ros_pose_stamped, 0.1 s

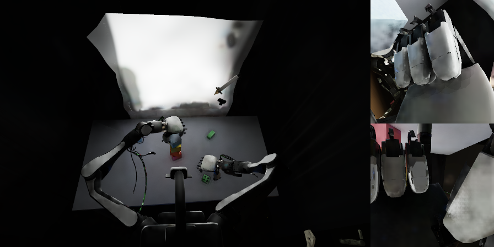R 282 -169 36, -46 30 -83, -56 -83 1, 75, tips 36 124 71, 41 23 78, 26 76 4, 40 74 -8, 53 73 -26. L 431 23 240, -48 -25 -84, 46 -89 0, 50, tips 35 -110 72, 35 -34 76, 20 -73 12, 33 -72 -2, 47 -71 -15. Camera -119 -6 1283, 53 -3 -85, -6 -100 0
right_pose: {position: {x: 0.2823, y: -0.1693, z: 0.0363}, orientation: {x: -0.915, y: 0.282, z: 0.277, w: 0.080}}
right_gripper: {position: 0.0751}
right_thumb: {thumb_x: 0.0364, thumb_y: 0.1245, thumb_z: 0.0706}
right_index: {index_x: 0.0406, index_y: 0.0233, index_z: 0.0784}
right_middle: {middle_x: 0.0260, middle_y: 0.0758, middle_z: 0.0042}
right_ring: {ring_x: 0.0397, ring_y: 0.0736, ring_z: -0.0083}
right_little: {little_x: 0.0530, little_y: 0.0731, little_z: -0.0261}
left_pose: {position: {x: 0.4312, y: 0.0227, z: 0.2405}, orientation: {x: 0.931, y: 0.230, z: -0.276, w: 0.067}}
left_gripper: {position: 0.0500}
left_thumb: {thumb_x: 0.0354, thumb_y: -0.1098, thumb_z: 0.0724}
left_index: {index_x: 0.0350, index_y: -0.0342, index_z: 0.0758}
left_middle: {middle_x: 0.0199, middle_y: -0.0727, middle_z: 0.0119}
left_ring: {ring_x: 0.0332, ring_y: -0.0717, ring_z: -0.0021}
left_little: {little_x: 0.0473, little_y: -0.0712, little_z: -0.0155}

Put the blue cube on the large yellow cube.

right_pose: {position: {x: 0.2822, y: -0.1694, z: 0.0363}, orientation: {x: -0.915, y: 0.282, z: 0.277, w: 0.080}}
right_gripper: {position: 0.0717}
right_thumb: {thumb_x: 0.0363, thumb_y: 0.1250, thumb_z: 0.0705}
right_index: {index_x: 0.0405, index_y: 0.0230, index_z: 0.0784}
left_pose: {position: {x: 0.4312, y: 0.0221, z: 0.2331}, orientation: {x: 0.931, y: 0.229, z: -0.276, w: 0.068}}
left_gripper: {position: 0.0028}
left_index: {index_x: 0.0349, index_y: -0.0338, index_z: 0.0759}
